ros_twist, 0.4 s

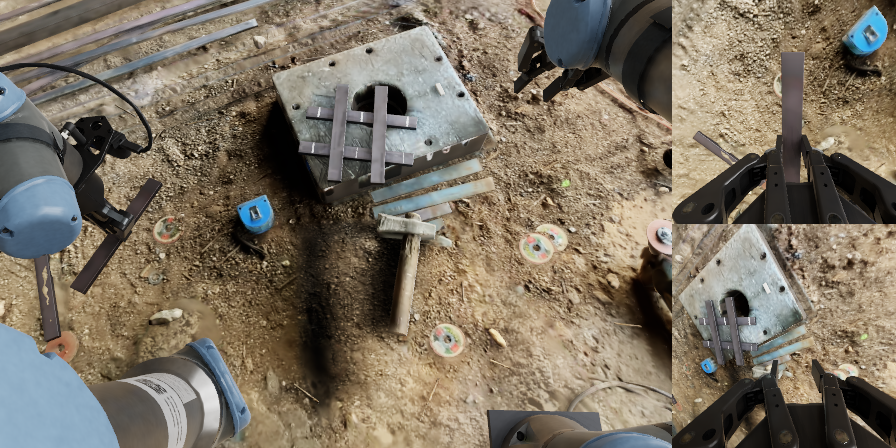R 527 -284 187, 3 26 -97, -11 -96 -26, 44. L 335 362 69, -5 -2 -100, -40 -92 4, 25. Camera 74 0 748, 38 2 -93, 2 -100 -1

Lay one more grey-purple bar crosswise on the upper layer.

right_twist: {linear: {x: 0.000, y: 0.000, z: 0.000}, angular: {x: 0.00, y: 0.00, z: 0.00}}
right_gripper: {position: 0.044}
left_twist: {linear: {x: 0.170, y: -0.251, z: 0.013}, angular: {x: -0.01, y: -0.02, z: -0.79}}
left_gripper: {position: 0.000}
